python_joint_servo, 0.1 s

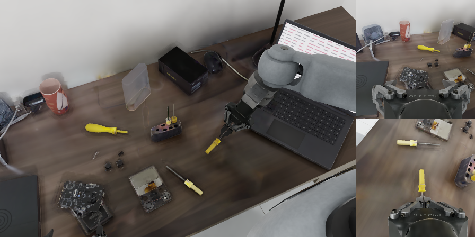R joints -27 47 -29 97 -13 -11 -69, 418 -96 45, 2 43 -90, 89 41 21, 3. L joints 129 -72 -75 -135 -28 31 31, 296 353 171, 78 -19 -60, -24 -97 0, 102. Camera 5 233 971, 48 -22 -85, -41 -91 0
right.servo_j([-0.477, 0.813, -0.504, 1.690, -0.231, -0.186, -1.205])
right.gripper.move(0.003)
left.servo_j([2.249, -1.255, -1.301, -2.356, -0.488, 0.539, 0.533])
left.gripper.move(0.102)

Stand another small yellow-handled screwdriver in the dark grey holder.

right.servo_j([-0.474, 0.808, -0.506, 1.694, -0.228, -0.185, -1.205])
right.gripper.move(0.000)
